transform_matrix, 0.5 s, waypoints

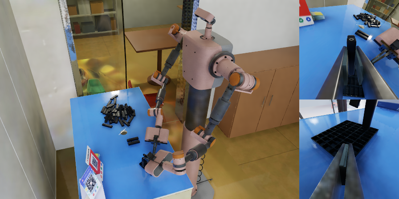R 444 265 26, 46 80 -40, 87 -50 0, 0. L 523 361 109, 27 -84 -47, -85 -44 30, 9. Camera 825 1243 1141, -28 -78 -56, -94 34 0
right matrix: 0.195 0.867 0.458 0.444 0.344 -0.498 0.796 0.265 0.918 0.002 -0.396 0.026; gripper: 0.000
left matrix: 0.460 -0.847 0.267 0.523 -0.316 -0.437 -0.842 0.361 0.830 0.303 -0.469 0.109; gripper: 0.009

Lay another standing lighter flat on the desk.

right matrix: 0.203 0.866 0.457 0.444 0.348 -0.500 0.793 0.262 0.915 -0.002 -0.403 0.023
left matrix: 0.599 -0.771 0.215 0.524 -0.322 -0.478 -0.817 0.358 0.733 0.421 -0.535 0.129; gripper: 0.000
